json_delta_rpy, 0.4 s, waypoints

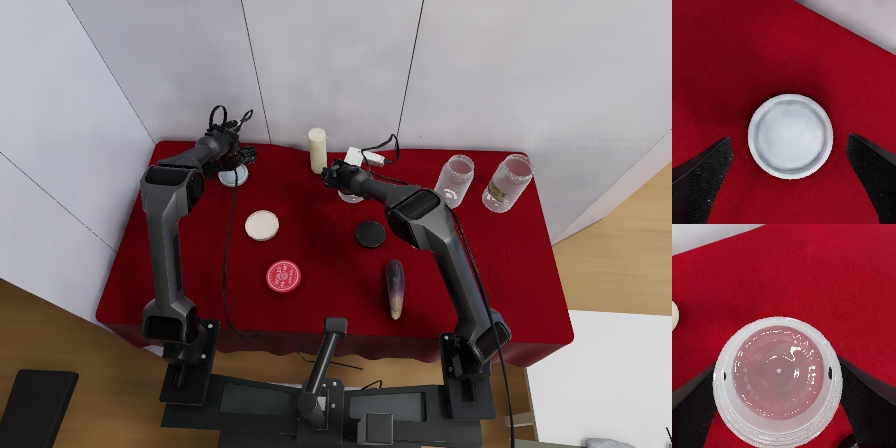R 465 -48 52, 48 -15 -86, -30 -95 0, 86. L 518 321 48, 32 20 -93, 51 -86 -1, 100. Camera -195 -33 976, 50 3 -87, 5 -100 0

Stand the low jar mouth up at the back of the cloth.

{"right": {"position": {"x": 1.4, "y": -2.6, "z": -23.9}, "grip": 0.73}, "left": {"position": {"x": 4.4, "y": 1.7, "z": -21.7}, "rotation": {"roll": 0.1, "pitch": 0.1, "yaw": 0.0}}}
